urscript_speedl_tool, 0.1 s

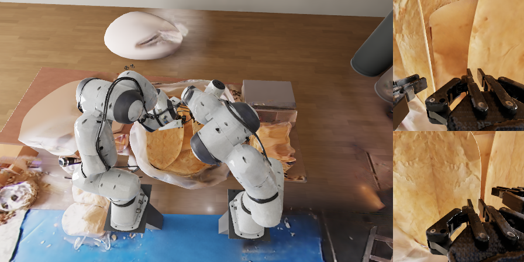R 11 1082 659, -31 95 -1, -95 -31 -4, 19. L -88 1130 650, 31 95 1, -95 31 -3, 19. Camera 1245, 1 88 48, 100 -1 0

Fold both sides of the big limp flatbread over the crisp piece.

speedl(in_tool([0.007, -0.007, -0.016, -0.02, 0.01, 0.03]), a=5) # right
rq_move(81) # right
speedl(in_tool([0.001, 0.008, -0.019, 0.00, 0.00, 0.00]), a=5) # left
rq_move(80) # left
